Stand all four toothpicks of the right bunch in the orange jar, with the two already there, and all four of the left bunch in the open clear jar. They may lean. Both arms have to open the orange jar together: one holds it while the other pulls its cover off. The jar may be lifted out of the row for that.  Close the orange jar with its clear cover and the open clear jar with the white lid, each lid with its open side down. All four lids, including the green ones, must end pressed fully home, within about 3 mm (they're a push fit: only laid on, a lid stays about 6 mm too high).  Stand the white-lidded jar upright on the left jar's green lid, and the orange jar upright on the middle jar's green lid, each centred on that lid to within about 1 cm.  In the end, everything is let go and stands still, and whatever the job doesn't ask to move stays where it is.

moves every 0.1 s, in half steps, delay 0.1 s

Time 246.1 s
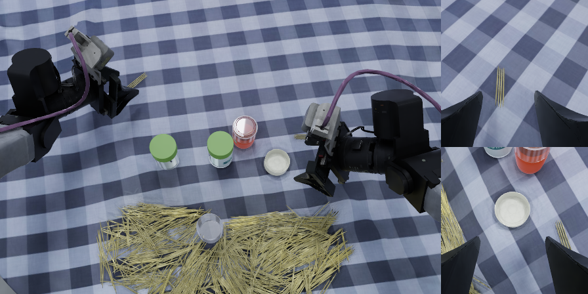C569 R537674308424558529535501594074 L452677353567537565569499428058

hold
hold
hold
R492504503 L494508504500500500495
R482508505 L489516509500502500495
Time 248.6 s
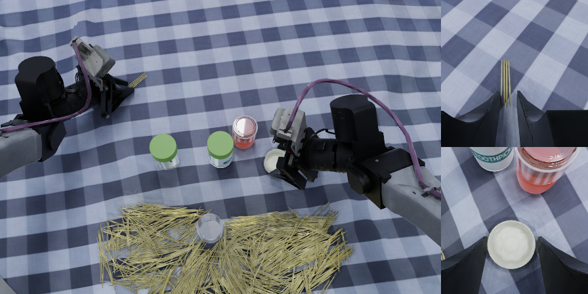C569 R526685312424558527534500594055 L451686355570534563567500426017

R500500498500500500491 L500516494494498502493
R500500498500500500491 L498514496496498502495
R500500500500500500491 L498512498498496502495
R500500500500500500495 L498512498498496502495
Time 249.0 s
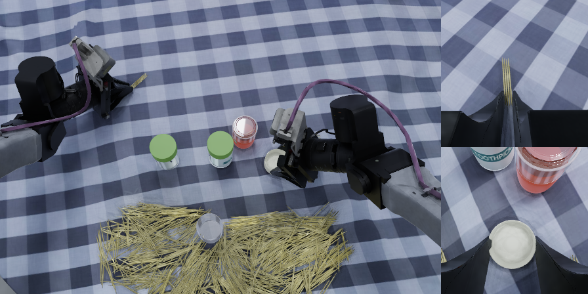C569 R526685312424558527534500594048 L451686355570534563567500425009

R500500500500500500495 L498514496496496502495
R500500500500500500495 L498516496496496502506
R500500500500500500506 L498514496
R502484500502500502500 L498504496
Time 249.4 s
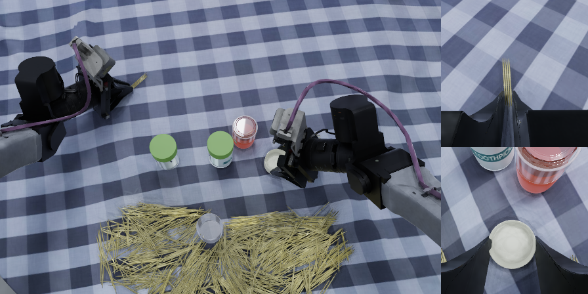C569 R526685312424558527534500594048 L451686355570534563567500425008

R502468502504500502500 L498492498498496502500
R506452500 L498480500
R510436499 L498470500502498502500
R508410499500502506500 L500452500
R504384504497504512500 L502434502506498500500
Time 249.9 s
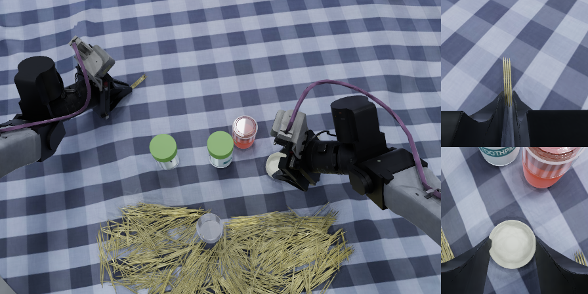C569 R527685309425561525534504594048 L451686354569536563567499426008

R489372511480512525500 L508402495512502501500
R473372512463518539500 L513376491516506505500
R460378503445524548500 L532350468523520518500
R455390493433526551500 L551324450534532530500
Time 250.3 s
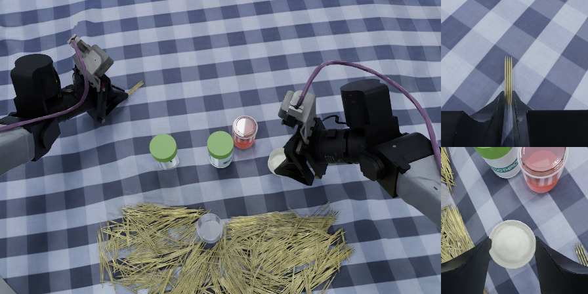C569 R526673309421558521540521589048 L449686349566546560569494428008

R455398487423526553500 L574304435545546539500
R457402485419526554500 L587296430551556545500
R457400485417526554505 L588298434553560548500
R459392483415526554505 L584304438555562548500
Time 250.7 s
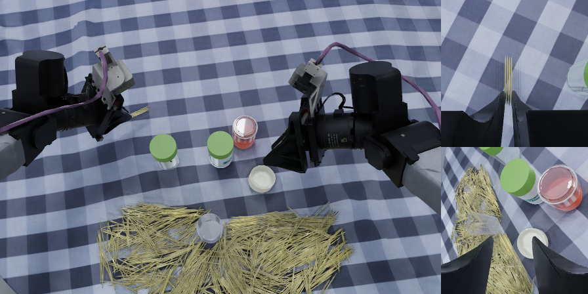C569 R519661308412544517542558569043 L456674331564564542551504414008

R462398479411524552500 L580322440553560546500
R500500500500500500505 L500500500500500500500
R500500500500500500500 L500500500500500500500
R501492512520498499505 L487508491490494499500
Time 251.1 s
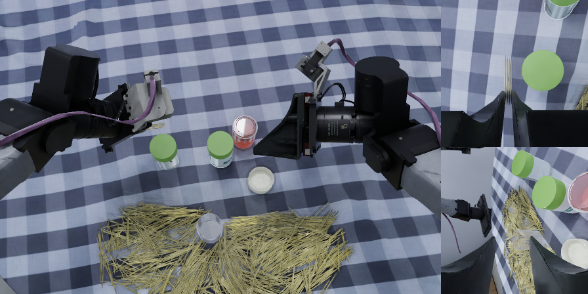C569 R515654308407533516537581546037 L463666321558575531530516406008

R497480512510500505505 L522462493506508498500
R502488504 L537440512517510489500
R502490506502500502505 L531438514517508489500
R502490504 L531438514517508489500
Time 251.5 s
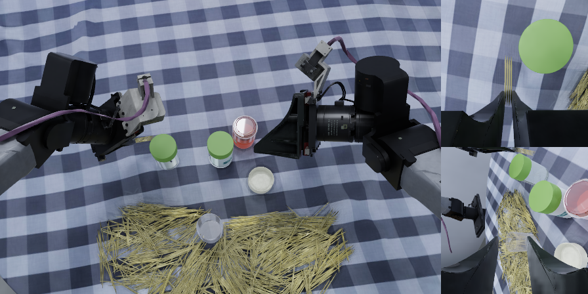C569 R515653309407532518536578550031 L459672318554580526533509406008

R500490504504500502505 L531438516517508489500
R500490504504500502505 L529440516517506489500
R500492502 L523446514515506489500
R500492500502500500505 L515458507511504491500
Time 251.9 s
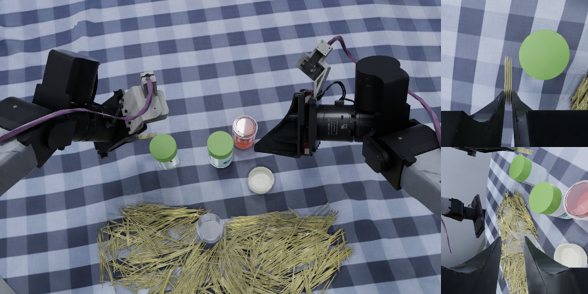C569 R515653309407531518536578551024 L461669319556578528531511406008

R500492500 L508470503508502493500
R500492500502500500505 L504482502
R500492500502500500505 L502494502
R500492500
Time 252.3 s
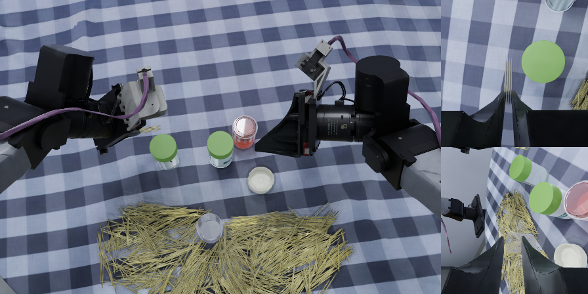C569 R515653309407531518536578551018 L463665320559575530530514406008

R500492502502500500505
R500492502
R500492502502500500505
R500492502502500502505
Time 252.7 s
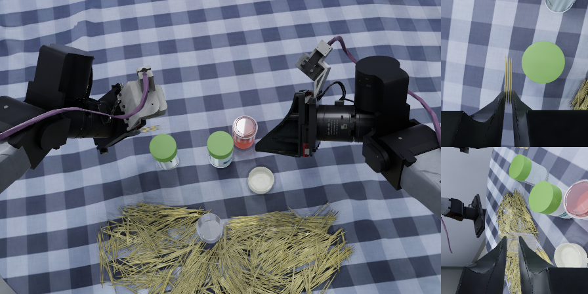C569 R515653309407531518536578551012 L463665320559575530530514406008

R498492502
R498494500502500500505
R500494500
R500494502502500500505
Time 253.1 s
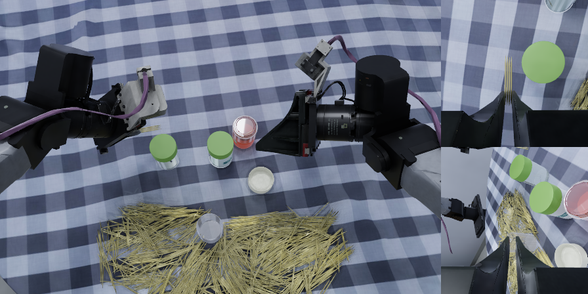C569 R515653309407531518536578551006 L463665320559575530530514406008

R500496500502500500505
hold
R500498500500500500505
hold
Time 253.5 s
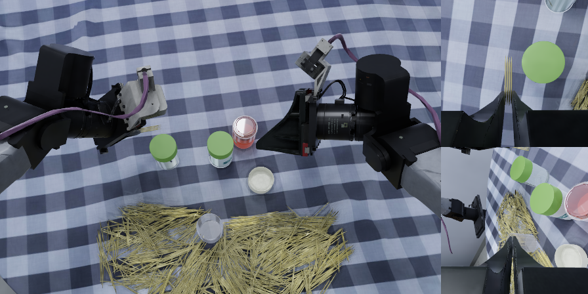C569 R515652309407531518536578551000 L463665320559575530530514406008

hold
R506488494512496495540 L500488500
R509478489523494490540 L500474500
R517482485549486479540 L502454494500506506500
R523488484568478467535 L503444490501510510500
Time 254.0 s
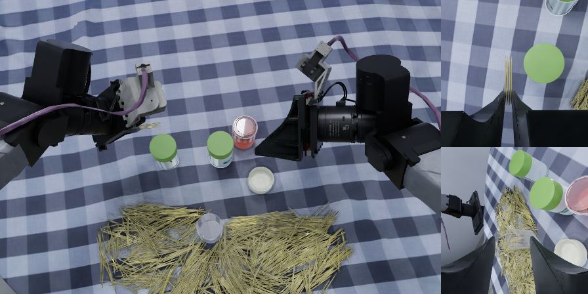C569 R516652307408534517538576554043 L463661320559575530530514406008

R527520484583472458527 L513432481510524523500
R525548486591468454510 L518432475514534535500
R525586486585470452500 L531454460519544545500
R529618480573472451500 L537480451521548549500
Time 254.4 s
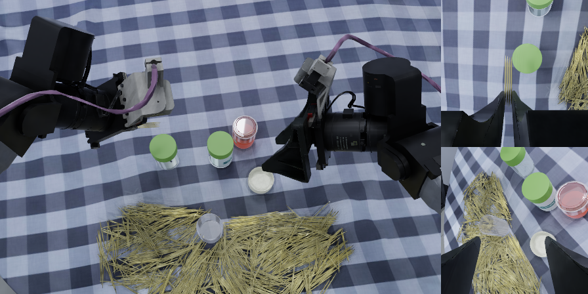C569 R520652304412544520540542581073 L466646314555580525516520403008

R527628486555478456500 L545522431520548555500
R525618486544482463500 L551546420518548559500
R519588491532488472500 L556558406518550565500
R515568489521490479500 L553566398519550569500
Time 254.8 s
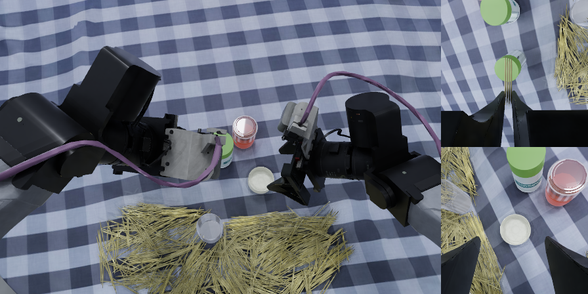C569 R523668302420554525535510593073 L478644299542588520481530407008

R509544489511494487500 L544568411519546567500
R505532490503496492500 L537566423518540563500
R503528486500498494500 L525554448518530553500
R501526486 L521538462517524543500
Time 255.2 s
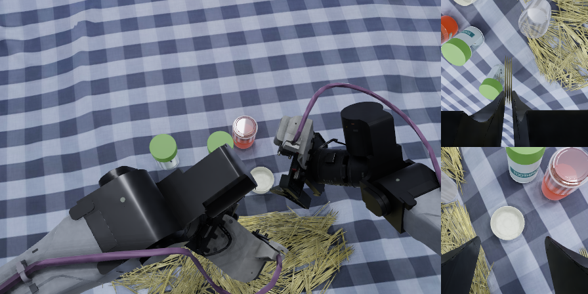C569 R525672302422556527533500594073 L489651280520596519447527420008

R501526486 L511524481514516531500
R501526484 L504520494512510523500
R501520488 L496520504507506518500
R501512492 L493520509505502516500
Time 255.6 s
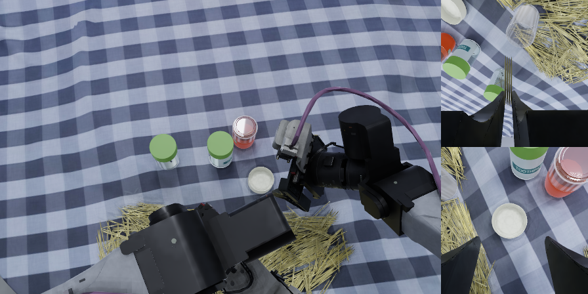C569 R525674301423558526532500595073 L493652275512597522436525427008

R500506498 L490520507503500514500
L492520507501500512500
L492520505501500512500
L492520505501500512500
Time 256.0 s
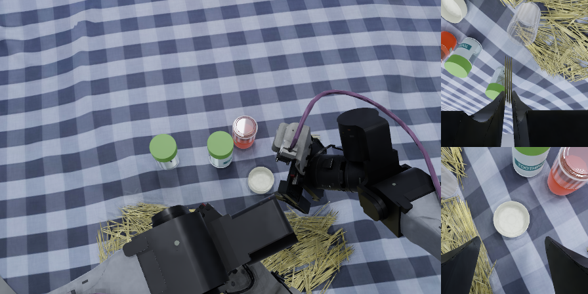C569 R525675301423558526532500595073 L493652275510597524435525428008

L492518505501500510500
L496510502500500506500
L496504500
L498504500
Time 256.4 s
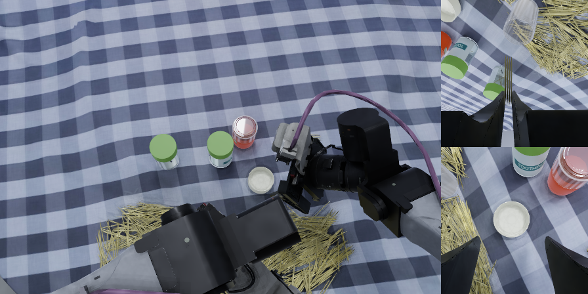C569 R525675301423558526532500595073 L492654276506597524434522428008

hold
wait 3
R488510501 L496508496500502498500
R476516504 L491512493502502496500
R470532504 L487530491
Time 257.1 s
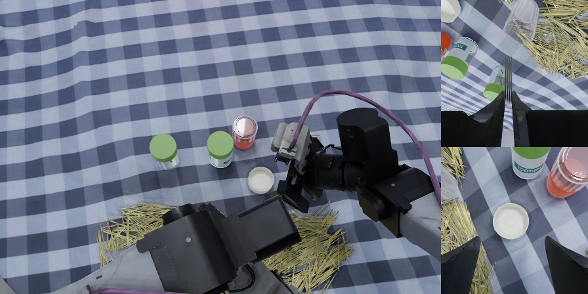C569 R524674301422557527532499595073 L493656276506597524434522428008

R472548506492502497500 L485530489500500498500
R480558507490504497500 L487526493
R483554511492506499500 L492526495
R487544511494506498500 L494524494502500496500
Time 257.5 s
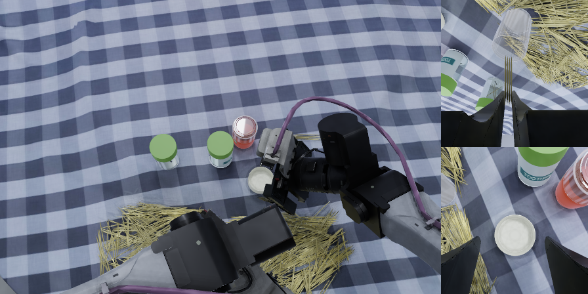C569 R519680301422557526530498595073 L492665275504597523433520428008

R492540505494504498500 L496520494
R496532502494504498500 L504518498
R500524500494504498500 L508522499
R502522498492504499500 L508522501
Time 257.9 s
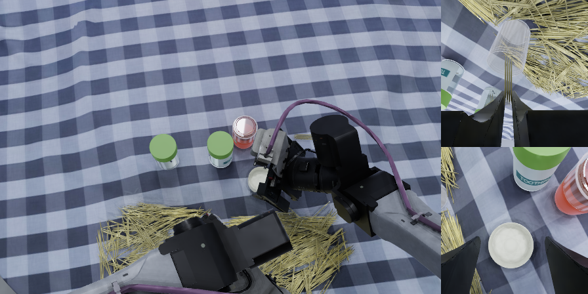C569 R517683303422557527531498595073 L493671275505597524433521429008

R504522496492502499500 L504526500
R504522496492502499500 L500524498
R504522498492502499500 L496520496
R502518498494502498495 L494514496
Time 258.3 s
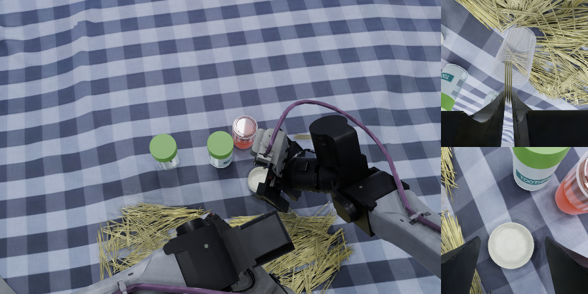C569 R517684303422557527531499595073 L494673276507597524433523429008

R502510498496502498495 L494512496
R502502500498502500490 L494512496
R502502500500500500490 L496506498
R502502500500500500490
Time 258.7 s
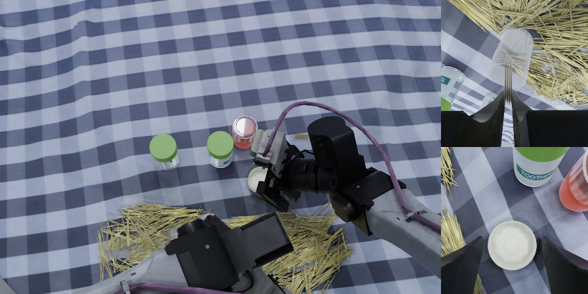C569 R517686302423558526532501595064 L494674275506597524433522429008

R500500502500500500490
R500500502500500500490
R500500502500500500490
R500500502500500500490
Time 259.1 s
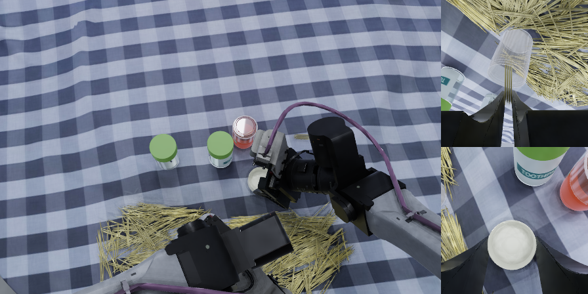C569 R517686302423558526532501595050 L494675275506597524433522429008

R500498502500500500490
R500500502500500500495
R500498502500500500495 L500500500500500500514
R500498502500500500495 L500500500500500500511
